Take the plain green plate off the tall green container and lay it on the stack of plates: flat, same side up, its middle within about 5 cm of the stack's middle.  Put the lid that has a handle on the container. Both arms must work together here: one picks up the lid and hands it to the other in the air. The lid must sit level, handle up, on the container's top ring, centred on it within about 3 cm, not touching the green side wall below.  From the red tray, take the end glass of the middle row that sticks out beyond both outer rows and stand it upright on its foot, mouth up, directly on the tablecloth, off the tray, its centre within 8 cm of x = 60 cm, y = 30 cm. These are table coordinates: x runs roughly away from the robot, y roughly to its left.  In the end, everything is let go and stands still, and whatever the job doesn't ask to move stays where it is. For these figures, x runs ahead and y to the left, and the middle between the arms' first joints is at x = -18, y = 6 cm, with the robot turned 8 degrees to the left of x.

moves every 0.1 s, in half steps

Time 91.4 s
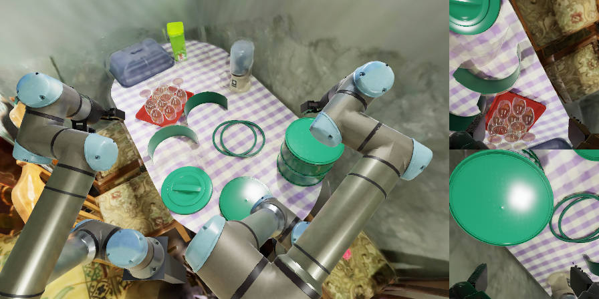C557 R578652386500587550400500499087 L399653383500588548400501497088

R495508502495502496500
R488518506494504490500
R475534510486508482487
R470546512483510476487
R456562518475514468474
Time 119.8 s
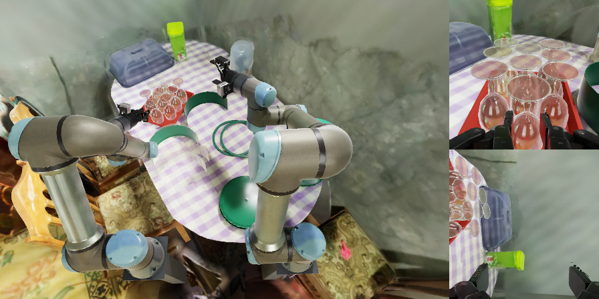C557 R485659456437521575492403521085 L396722459529545584595500468031

L525526550
L526528557
L523530553
L518526546
L516524541
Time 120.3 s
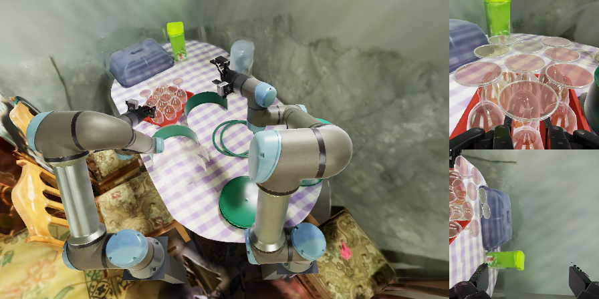C557 R484659456437521575492403521085 L400727471529545584595500468031

L513520533
L511516528
L507510517498500499469
L505506507498500499469
L502502501500500500470
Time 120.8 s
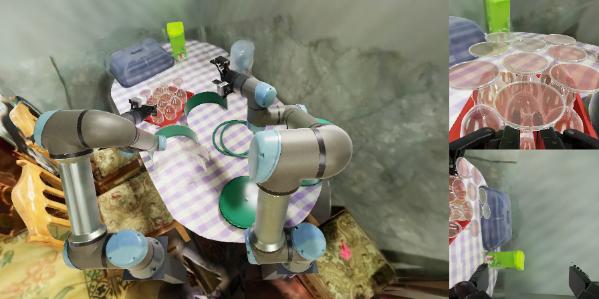C557 R484659456437521575492403521085 L402730475529546584595500468013

L503502499500500500485
L500502500500500500490
L501502498500500500490
L501502498500500500490
hold
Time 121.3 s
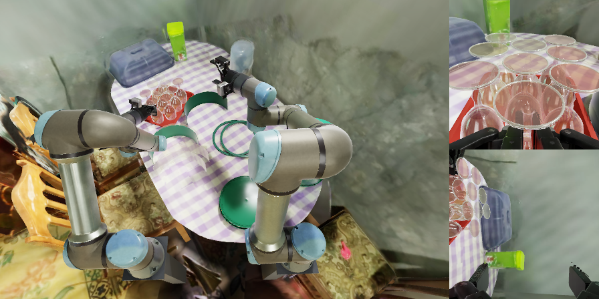C557 R484659456437521575492403521085 L402730475529545585595500468011

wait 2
L501486498
L500470496
L499442493
L496422489
L493392481
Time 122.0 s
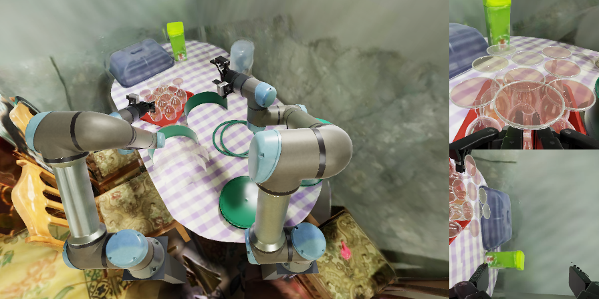C557 R484659456437521575492403521085 L402718473528546584595500468011

L492376476
L490356471
L491352469
L507352472501498485490
L526358479499494470490
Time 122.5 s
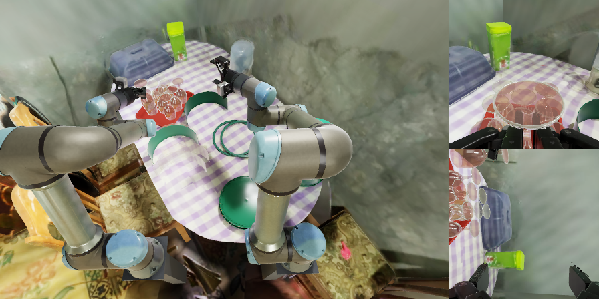C557 R484659456437521575492403521085 L401690468530545584595495469011

L551398496497488452490
L566434505496486445490
L575468514497484438490
L575472514497484438490
L574474516495486437490
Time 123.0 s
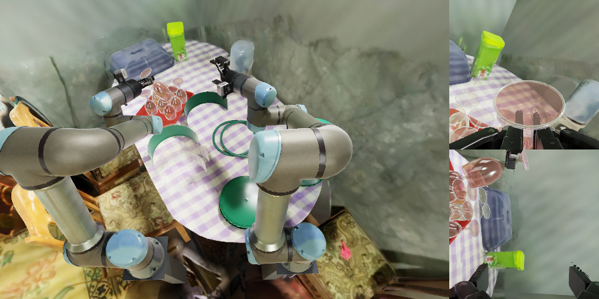C557 R484659456437521575492403521085 L416678469537532587586453480011

L573476515493488437490
L573476515491490436490
L575474514490492438490
L573474515488496437490
L573476515488498438490
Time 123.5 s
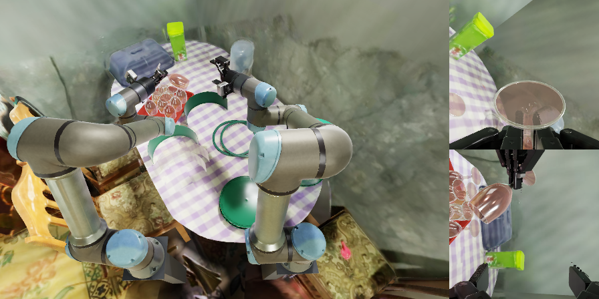C557 R484659456437521575492403521085 L432673472544519588554416491011

L571476514486500438490
L574476513486502438490
L568476515486502438490
L567478513487504440490
L557480512489502450490
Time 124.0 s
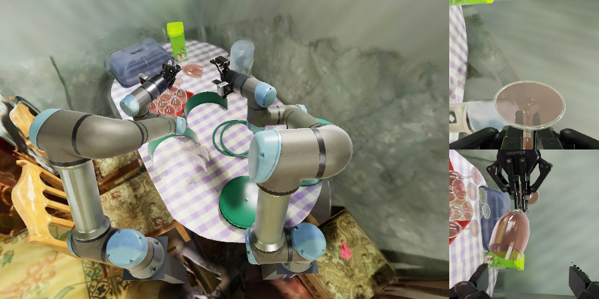C557 R484659456437521575492403521085 L448668475551506586509400501011

L548482510490502457490
L534486508494502471490
L524490505495502478490
L511494501498500490490
L506496501
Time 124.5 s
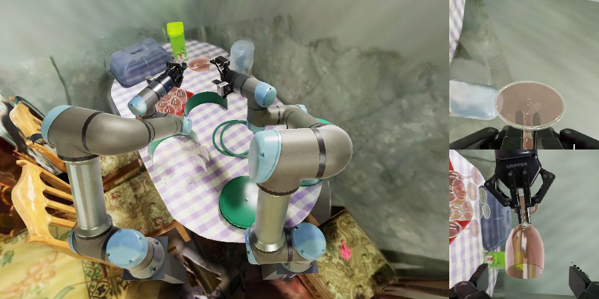C557 R484659456437521575492403521085 L454666477553500585490401506011

hold
L500496500
L500496500
L500494500
L500496500
L500496500
L500496500
R491504509 L500496500
R482508518 L500496500
R465516536
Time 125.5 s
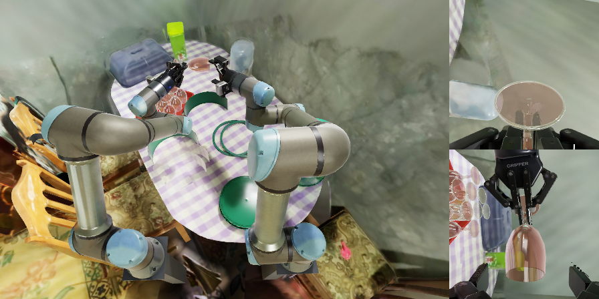C557 R482660458437521575492403521085 L454666477552500585490401506011

R454520549
R444524562
R442524565
R448522557
R457518548
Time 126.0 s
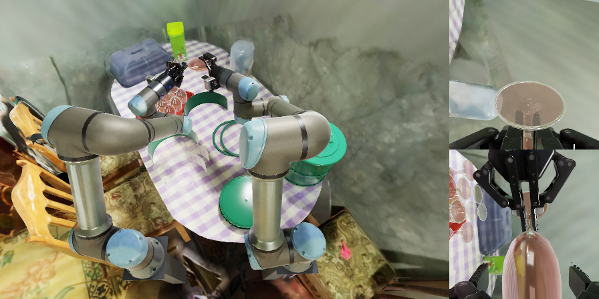C557 R471665471437521575492402521085 L454666477552500585490401506011

R470512534
R476508531
R488506516500500500460
R494504508500500500460
R500502500500500500460
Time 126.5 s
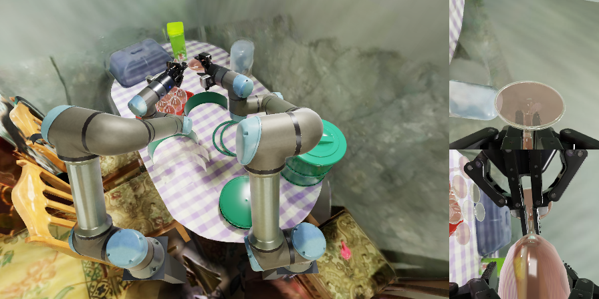C557 R467666476437521575492402520066 L454666477552500585490401506011

R500502500500500500460
R500502500500500500460
R500502500500500500460
R500502500500500500460
hold
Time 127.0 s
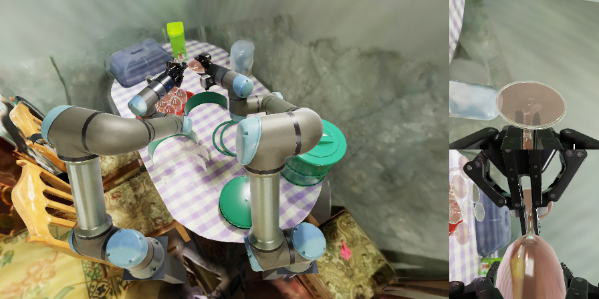C557 R467666476437521575492402520062 L454666477552500585490401506011

L499500497500500500530
L499500497500500500530
L499500497500500500530
L500504500500500500520
L493504488500500500508
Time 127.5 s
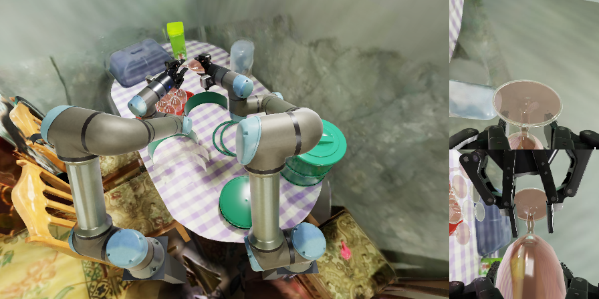C557 R467667476437521575492402520062 L454665476552499585490401505041

L484504477
L471504455
L463502440
R499506502501498494490 L448496415
R499512502503496488490 L441490402
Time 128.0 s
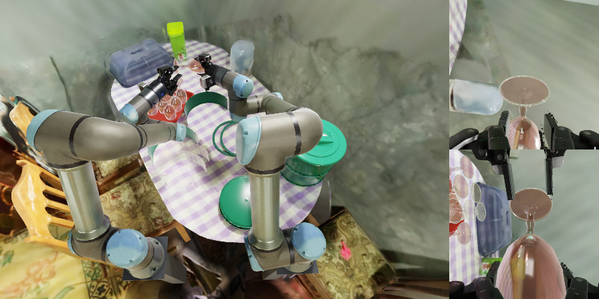C557 R467667476437522574490403520062 L446665464552499585490401505041

R496524505506492478490 L440464391499500502518
R494528504507490472490 L444446391499500502518
R492544507510486461490 L450432396500500500534
R492550507512482452490 L453434404500500500521
R490554511515480445490 L463442420498500499525
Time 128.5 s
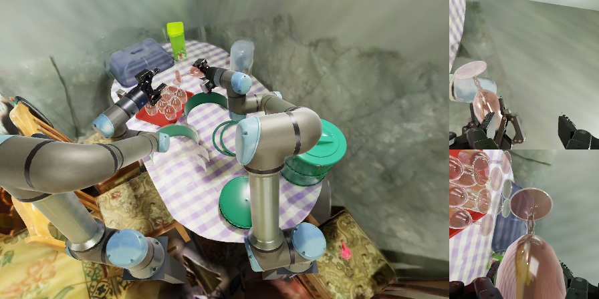C557 R465677477437535570461408511062 L434652440553499585490401505072

R490558511514480444490 L469450432498500499514
R488560510515480445490 L478468454498500499514
R491560509514480444490 L483478465500500500505
R490560511514478443490 L492492485
R490560511514478443490 L496498494
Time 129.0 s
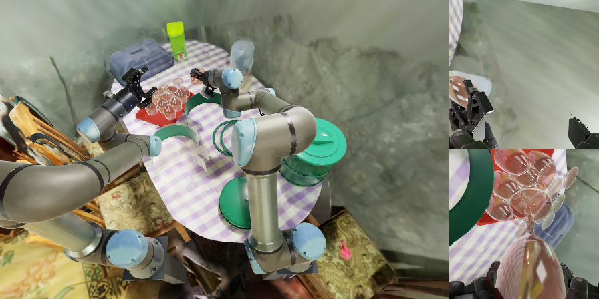C557 R463690480446554565425434493062 L430645431553499585490401505088

R490560511515478445490
R490560511515480445490 L501504503
R492560512514480444490
R492560512514480443490
R492568512514480444490
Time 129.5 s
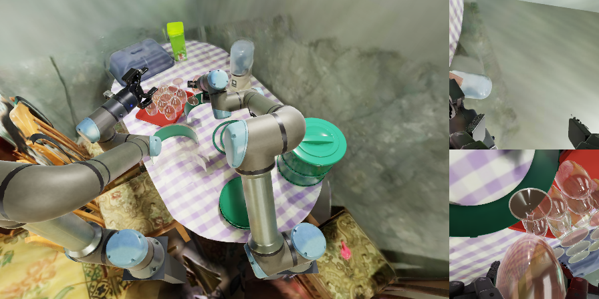C557 R462706482465567565407478472062 L430645431553499585490401505088

R491576514515480447490
R489590517511486459490
R490596520508490470490
R491592518504496487490
R492582516503496493490
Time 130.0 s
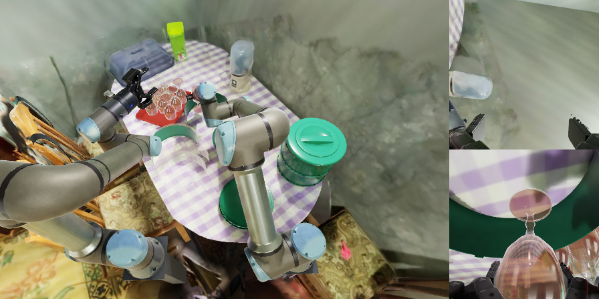C557 R460725485474570566407500464062 L430646432553500585490401506088

R495560511
R496546509
R497520505
R498508504
hold
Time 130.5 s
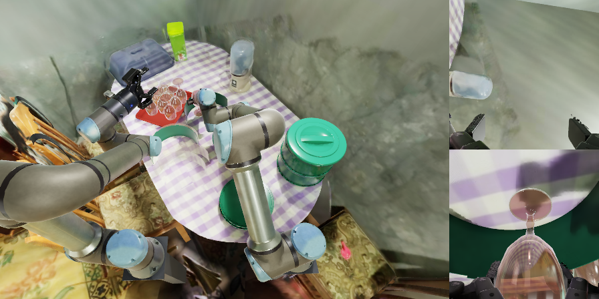C557 R459732487474570566407501464062 L430646432553500585490401506088

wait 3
R500500500
R500502500
R500504500
R500508500
R500508500
R500508500
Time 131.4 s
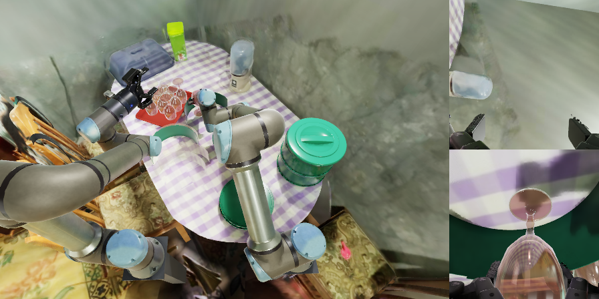C557 R459733487474570567407501464062 L430646432553500585490401506088

R500506500
R500508500
R500508500
R500508500
R501508498
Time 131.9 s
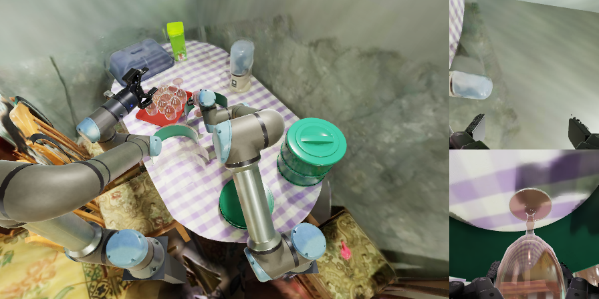C557 R459734487474570567407501464062 L430646432553500585490401506088

R501508498
R501508498
R500508500
R500508500
R500508500
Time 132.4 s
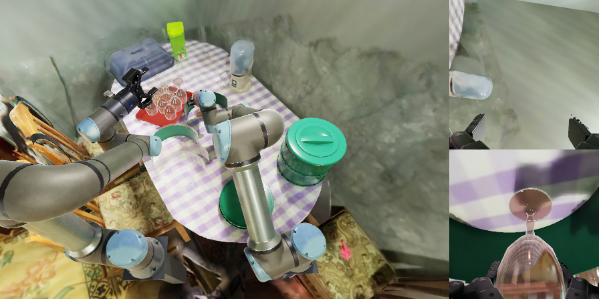C557 R459734487474570567407501464062 L430646432553500585490401506088

R500500500
hold
hold
hold
hold
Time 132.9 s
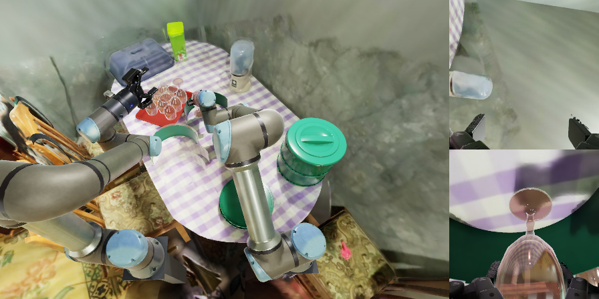C557 R459734487474570567407501464062 L430646432553500585490401506088

R500500500500500500525
R500500500500500500525
R500500500502500501525
R500500500502500501521
R504492491500500500508
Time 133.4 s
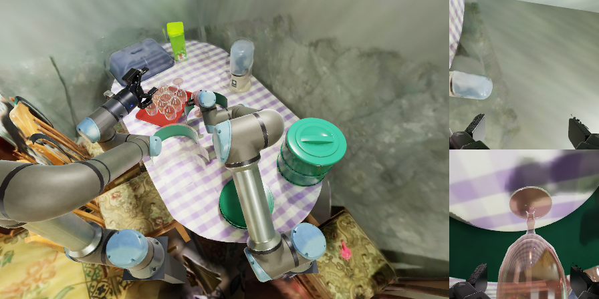C557 R459734487474569567407501464087 L430646432553500585490401506088

R506484483
R514466467
R516454459
R522438446
R524426441
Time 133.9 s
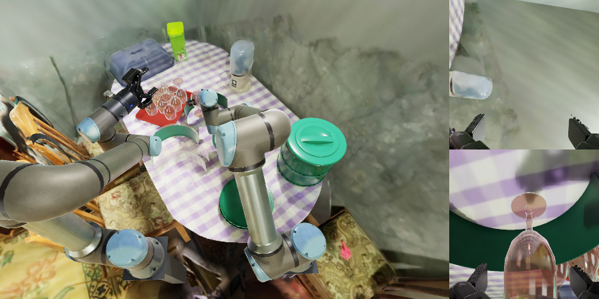C557 R462725478474570567407501464087 L430646432553500585490401506088

R527414435
R527412435
R523422444
R518434453
R513454469
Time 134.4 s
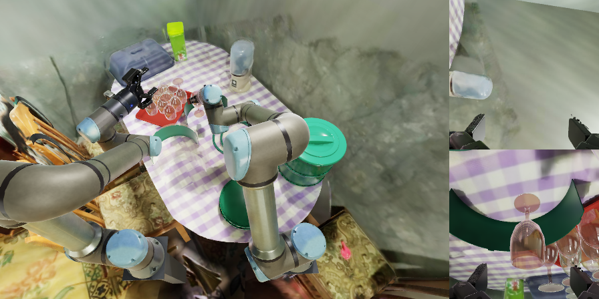C557 R467708466474570567407501464087 L430646432553500585490401506088

R511466477
R505486489
R503494495
hold
hold
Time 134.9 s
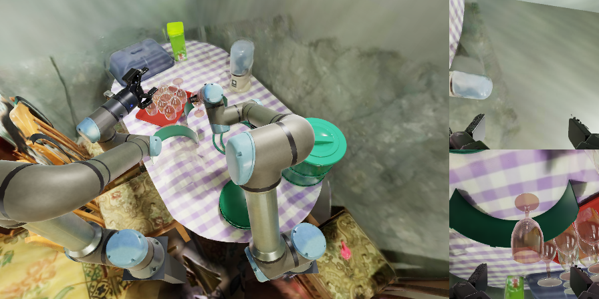C557 R468705463474570567407501464087 L430646432553500585490401506088

hold
hold
hold
hold
hold
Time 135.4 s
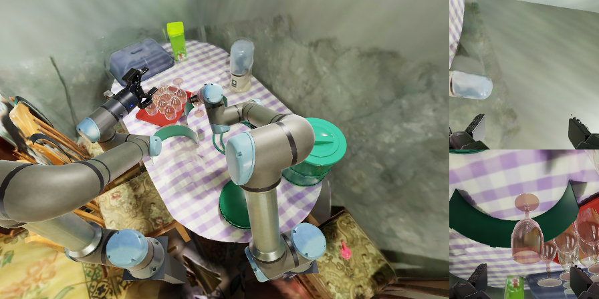C557 R468705463474570567407501464087 L430646432553500585490401506088

hold
hold
hold
hold
hold
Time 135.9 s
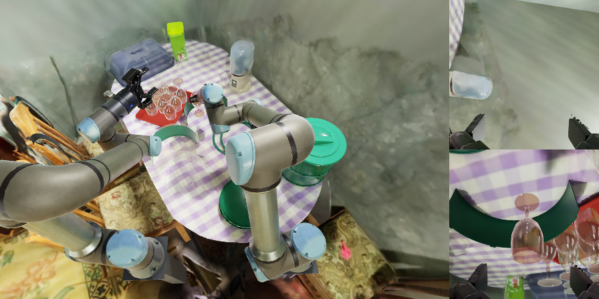C557 R468705463474570567407501464087 L430646432553500585490401506088

done
